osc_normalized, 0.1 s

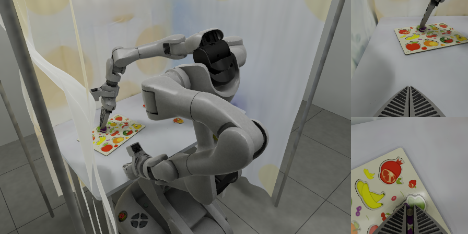R 410 134 33, 9 32 -94, 96 -29 -1, 10. L 44 238 61, 79 -8 -60, -10 -99 0, 0. Base. Camera -710 673 895, 59 -57 -56, -69 -72 0

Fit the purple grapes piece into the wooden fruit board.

[0.005, 0.005, -0.001, 0.000, 0.000, 0.000, 0.93, 0.000, 0.000, 0.000, 0.000, 0.000, 0.000, 1.00, 0.000, 0.000, 0.000]
